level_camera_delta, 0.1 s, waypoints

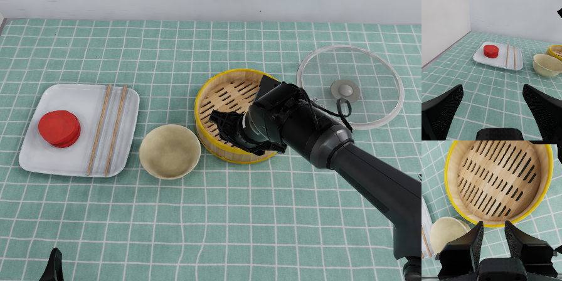R 57 581 327, -12 93 36, 91 25 -33, 35. L -299 564 88, -11 37 92, 98 -9 16, 100. Camera 683, 0 88 48, 100 0 0

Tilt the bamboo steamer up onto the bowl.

R525501515501500493499 L500500500
